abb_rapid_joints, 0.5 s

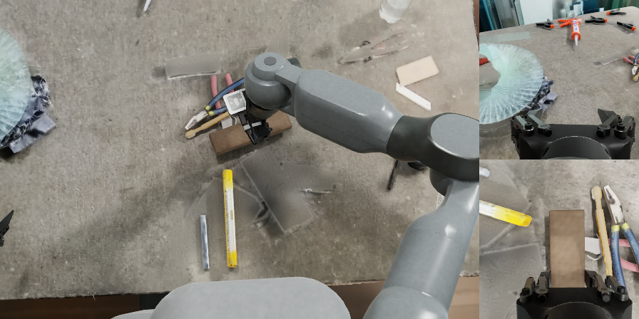R joints 8 58 -66 82 4 -32 -65, 468 -77 34, -5 10 -99, 95 32 -1, 51. L joints 97 -67 -88 -116 -7 29 71, 298 442 215, 74 -32 -59, -40 -92 0, 89. Camera 112 -31 1311, 22 -1 -97, -6 -100 0
T_ROB_R: MoveAbsJ [7.6,57.8,-66.2,81.5,4.3,-32.1,-64.7], vmax, fine, tool0;
T_ROB_R: g_MoveTo 50.5;
T_ROB_L: MoveAbsJ [97.4,-66.9,-87.5,-115.9,-6.7,29.2,70.9], vmax, fine, tool0;
T_ROB_L: g_MoveTo 89.4;

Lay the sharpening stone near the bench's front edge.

T_ROB_R: MoveAbsJ [8.9,57.2,-65.7,82.6,4.5,-32.5,-65.1], vmax, fine, tool0;
T_ROB_R: g_MoveTo 10.2;
